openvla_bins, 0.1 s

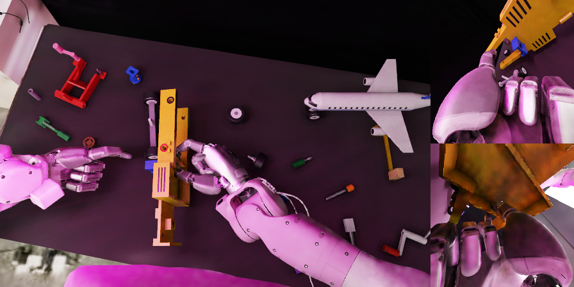R -92 39 712, -96 0 29, -11 93 -36, 2, tips -40 -91 192, -40 -99 191, -26 -78 97, -6 -81 91, 13 -87 80. L -201 30 696, 100 1 1, -1 20 98, 66, tips -57 62 196, -60 141 196, -28 80 95, -9 83 91, 11 89 80. Camera 802, 0 -30 -95

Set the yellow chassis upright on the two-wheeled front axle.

128 128 128 128 128 128 0 128 128 128 128 128 128 128 128 128 128 128 128 128 128 128 133 134 132 115 134 112 174 128 128 128 128 128 128 128 128 128 128 128 128 128 128 128
